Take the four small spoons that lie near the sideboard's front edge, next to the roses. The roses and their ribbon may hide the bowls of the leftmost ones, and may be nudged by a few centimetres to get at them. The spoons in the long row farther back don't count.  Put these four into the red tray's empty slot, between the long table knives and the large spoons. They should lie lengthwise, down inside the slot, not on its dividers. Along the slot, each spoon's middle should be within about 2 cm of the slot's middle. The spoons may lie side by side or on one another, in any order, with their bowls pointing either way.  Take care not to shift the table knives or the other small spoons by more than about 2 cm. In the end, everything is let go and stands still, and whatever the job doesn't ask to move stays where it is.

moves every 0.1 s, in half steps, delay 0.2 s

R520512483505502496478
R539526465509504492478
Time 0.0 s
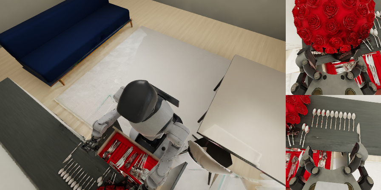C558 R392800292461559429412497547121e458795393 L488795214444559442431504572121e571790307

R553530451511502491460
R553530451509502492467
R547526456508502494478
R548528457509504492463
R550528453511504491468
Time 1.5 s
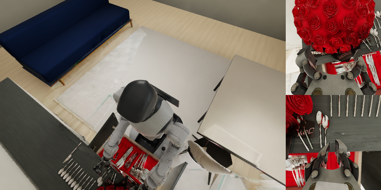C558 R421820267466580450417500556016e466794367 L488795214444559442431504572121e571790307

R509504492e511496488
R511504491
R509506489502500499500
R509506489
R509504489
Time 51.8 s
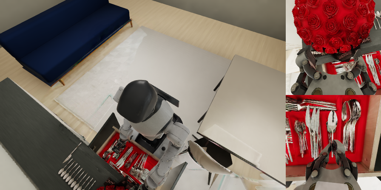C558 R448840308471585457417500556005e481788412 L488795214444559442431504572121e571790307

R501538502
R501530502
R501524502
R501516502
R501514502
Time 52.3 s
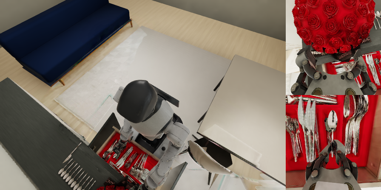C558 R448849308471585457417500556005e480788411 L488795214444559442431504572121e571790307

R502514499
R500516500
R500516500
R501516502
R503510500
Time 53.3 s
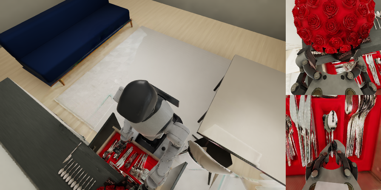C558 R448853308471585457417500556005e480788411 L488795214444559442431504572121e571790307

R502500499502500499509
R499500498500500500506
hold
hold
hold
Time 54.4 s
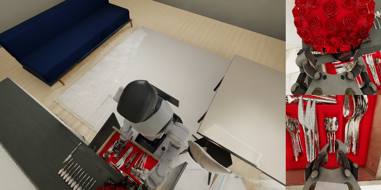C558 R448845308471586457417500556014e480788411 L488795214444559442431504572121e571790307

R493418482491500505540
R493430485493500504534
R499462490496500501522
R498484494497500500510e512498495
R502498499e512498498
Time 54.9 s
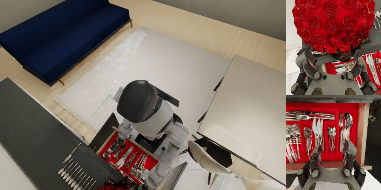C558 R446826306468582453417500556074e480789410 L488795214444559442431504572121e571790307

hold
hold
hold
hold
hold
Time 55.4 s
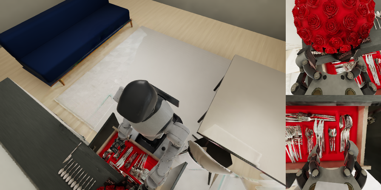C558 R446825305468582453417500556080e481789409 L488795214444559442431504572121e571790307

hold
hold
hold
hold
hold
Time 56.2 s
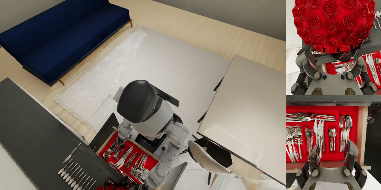C558 R446825305468582452417500556080e481789409 L488795214444559442431504572121e571790307

done
